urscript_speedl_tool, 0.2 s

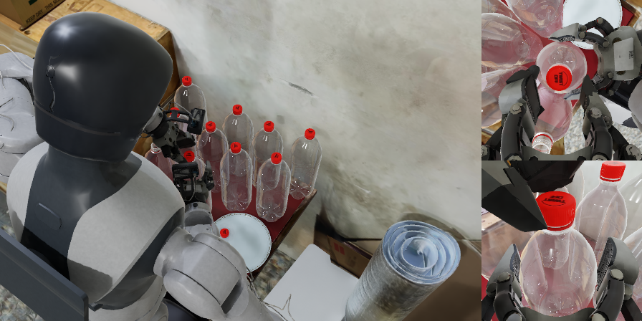R -142 1088 727, -15 7 99, 99 0 15, 91. L -153 1023 724, 50 87 -5, -9 0 -100, 43. Camera 1356, 0 82 57, 100 0 0

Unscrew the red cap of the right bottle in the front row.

speedl(in_tool([0.002, 0.001, 0.001, 0.01, 0.01, 0.00]), a=5) # right
rq_move(23) # right
speedl(in_tool([-0.067, -0.031, -0.098, -0.03, 0.00, 0.04]), a=5) # left
rq_move(163) # left
